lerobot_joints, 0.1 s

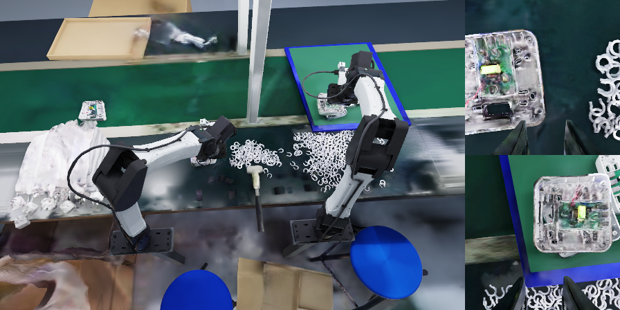R joints -15 109 94 -50 -8 -6, 450 -407 162, 45 2 -89, -11 -99 -8, 27. L joints -48 103 70 -40 -16 -46, 298 54 86, 41 -3 -91, 2 -100 4, 28. Camera -162 0 928, 46 -2 -89, -6 -100 -1
{"right_j1.pos": -15.4, "right_j2.pos": 108.7, "right_j3.pos": 93.9, "right_j4.pos": -49.8, "right_j5.pos": -8.0, "right_j6.pos": -6.2, "right_grip.pos": 28, "left_j1.pos": -47.6, "left_j2.pos": 102.6, "left_j3.pos": 70.3, "left_j4.pos": -39.6, "left_j5.pos": -16.2, "left_j6.pos": -46.5, "left_grip.pos": 28}

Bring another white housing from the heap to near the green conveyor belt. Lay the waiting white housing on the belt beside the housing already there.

{"right_j1.pos": -15.4, "right_j2.pos": 108.2, "right_j3.pos": 94.5, "right_j4.pos": -49.1, "right_j5.pos": -9.1, "right_j6.pos": -7.3, "right_grip.pos": 29, "left_j1.pos": -48.0, "left_j2.pos": 102.0, "left_j3.pos": 71.5, "left_j4.pos": -41.3, "left_j5.pos": -18.7, "left_j6.pos": -47.5, "left_grip.pos": 29}
